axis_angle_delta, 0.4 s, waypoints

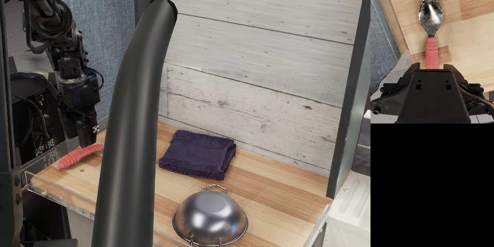R 284 215 45, 2 -1 -100, -25 -97 0, 34. Camera -137 -254 409, 73 48 -49, 55 -84 0

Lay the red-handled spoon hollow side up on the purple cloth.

position: 0.0 0.0 -2.7; rotation: -0.18 0.26 0.95 0.5; gripper: 3.3
